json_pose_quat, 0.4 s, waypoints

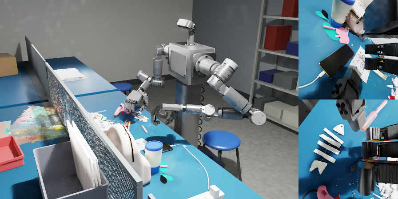R 339 -92 77, -24 8 -97, -96 -14 23, 5, tips -60 -80 124, -61 -98 122, -32 -95 98, -5 -90 65. L 315 276 149, 19 8 -98, 98 -7 19, 24, tips -57 91 120, -58 119 116, -35 144 124, -11 105 32. Camera 904 1675 855, -32 -88 -34, -94 34 0
{"right": {"position": [0.339, -0.092, 0.077], "rotation": [0.050, 0.746, -0.653, -0.118], "gripper": 0.005, "thumb": [-0.060, -0.080, 0.124], "index": [-0.061, -0.098, 0.122], "middle": [-0.032, -0.095, 0.098], "ring": [-0.005, -0.090, 0.065]}, "left": {"position": [0.315, 0.276, 0.149], "rotation": [0.038, 0.726, 0.679, 0.096], "gripper": 0.024, "thumb": [-0.057, 0.091, 0.120], "index": [-0.058, 0.119, 0.116], "middle": [-0.035, 0.144, 0.124], "ring": [-0.011, 0.105, 0.032]}}

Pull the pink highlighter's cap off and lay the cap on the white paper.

{"right": {"rotation": [0.050, 0.746, -0.654, -0.118], "gripper": 0.002, "index": [-0.061, -0.099, 0.123], "middle": [-0.032, -0.096, 0.099]}, "left": {"position": [0.314, 0.277, 0.148], "rotation": [0.036, 0.726, 0.680, 0.095], "gripper": 0.027, "index": [-0.058, 0.118, 0.116]}}
